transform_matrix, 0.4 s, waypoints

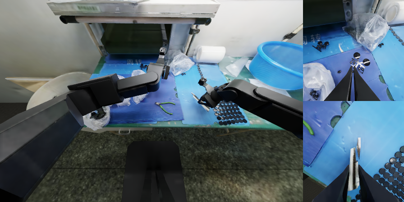R 452 -262 46, 25 18 -95, 63 -78 2, 22. L 627 -38 102, 72 -22 -66, -28 -96 2, 4. Base. Camera 219 23 463, 49 -1 -87, -1 -100 0
right matrix: 0.738 0.628 0.249 0.452 0.602 -0.778 0.181 -0.262 0.307 0.016 -0.952 0.046; gripper: 0.022
left matrix: 0.637 -0.282 0.717 0.627 -0.175 -0.959 -0.222 -0.038 0.750 0.016 -0.661 0.102; gripper: 0.004
base: 0.000 0.000 0.000

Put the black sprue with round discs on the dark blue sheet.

right matrix: 0.745 0.625 0.234 0.452 0.598 -0.780 0.181 -0.262 0.296 0.005 -0.955 0.046; gripper: 0.000
left matrix: 0.637 -0.282 0.717 0.626 -0.175 -0.959 -0.222 -0.036 0.750 0.016 -0.661 0.100; gripper: 0.000
base: 0.000 0.000 0.001
